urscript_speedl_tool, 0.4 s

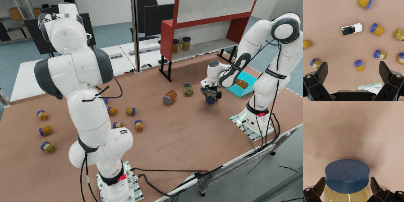R 516 912 987, 21 98 1, -77 16 61, 88. L -420 532 840, -4 100 -7, 98 6 20, 88. Camera 950, 0 69 73, 100 -1 0

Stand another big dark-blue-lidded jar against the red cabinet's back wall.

speedl(in_tool([0.001, 0.001, 0.004, 0.00, 0.00, 0.00]), a=5) # right
rq_move(0) # right
speedl(in_tool([0.000, 0.000, 0.000, 0.00, 0.00, 0.00]), a=5) # left
rq_move(0) # left
